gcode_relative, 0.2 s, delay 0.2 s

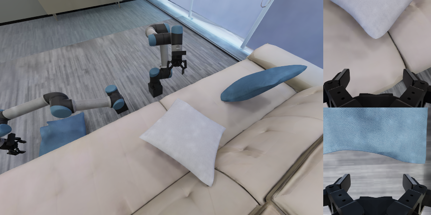R 135 -1087 240, 0 14 -99, 100 -3 0, 85. L 404 239 642, 49 -24 -84, -42 -91 1, 85. Camera 932 -208 1243, -46 27 -85, 51 86 0

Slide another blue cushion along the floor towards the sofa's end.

T1 G91 G1 X0.0 Y0.0 Z0.0 A0.0 B0.0 C0.0 S84.6
T2 G91 G1 X-0.6 Y-0.7 Z-0.2 A0.0 B0.2 C-0.2 S85.0
